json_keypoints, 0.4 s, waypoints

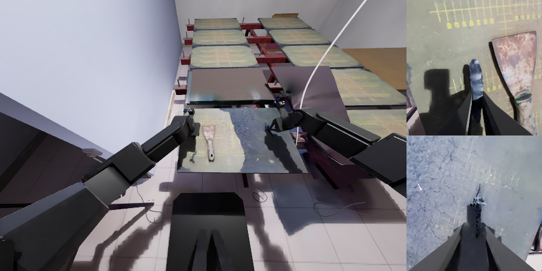R 567 -359 56, 30 11 -95, 24 -97 -4, 30. L 552 75 34, 25 -22 -94, -17 -97 18, 13. Base. Camera 217 23 573, 52 1 -86, -1 -100 -2
{"right": {"points": [530.9, -372.7, 170.0, 561.2, -334.5, 57.5, 573.2, -383.4, 55.4]}, "left": {"points": [522.4, 101.9, 147.2, 549.1, 59.4, 36.9, 554.8, 91.3, 30.9]}, "base": [0.0, 0.0, 0.000]}

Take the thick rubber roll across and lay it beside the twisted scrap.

{"right": {"points": [532.2, -375.1, 169.2, 561.2, -341.6, 54.8, 573.3, -391.7, 54.8]}, "left": {"points": [522.2, 102.4, 139.7, 549.2, 63.3, 28.7, 554.1, 90.2, 23.9]}, "base": [-0.1, -0.3, 0.000]}
